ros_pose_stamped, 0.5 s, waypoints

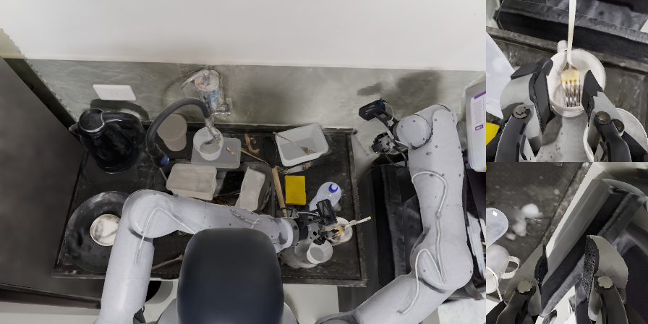R 549 -425 242, 26 14 -96, 49 -87 0, 32. L 321 -294 153, 25 -88 -41, -96 -27 0, 24. Camera 59 -27 1173, 42 1 -91, 3 -100 0
right_pose: {position: {x: 0.5491, y: -0.4252, z: 0.2416}, orientation: {x: -0.956, y: -0.253, z: -0.143, w: 0.036}}
right_gripper: {position: 0.0321}
left_pose: {position: {x: 0.3210, y: -0.2937, z: 0.1526}, orientation: {x: 0.671, y: -0.506, z: 0.432, w: 0.328}}
left_gripper: {position: 0.0243}

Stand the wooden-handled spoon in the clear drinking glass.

right_pose: {position: {x: 0.5091, y: -0.2593, z: 0.2002}, orientation: {x: -0.950, y: -0.278, z: -0.143, w: 0.021}}
right_gripper: {position: 0.0316}
left_pose: {position: {x: 0.3629, y: -0.1092, z: 0.1565}, orientation: {x: 0.724, y: -0.546, z: 0.336, w: 0.254}}
left_gripper: {position: 0.0249}
